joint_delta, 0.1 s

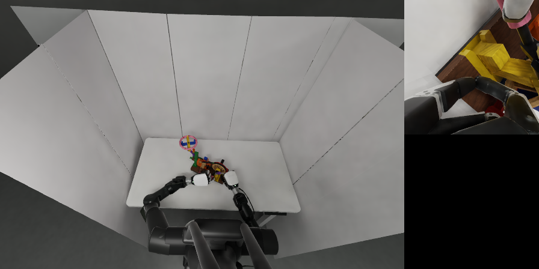R joints 2 -15 23 -10 -70 4 5, 446 -105 29, 43 33 -84, 77 35 53, 0, tips -4 144 170, -4 162 173, -9 119 109, -35 125 113, -59 129 105. L joints -34 28 -66 22 89 -7 56, 428 -25 73, 57 -61 -55, -40 -79 47, 17, tips 7 130 179, 7 170 177, 12 121 112, 39 124 115, 64 129 106. Camera -107 55 1200, 64 -1 -77, 1 -100 1

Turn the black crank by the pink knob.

R503500503506500501507500t500500500i500500500m500500500r500500500 L494516509485490495500483t500500500
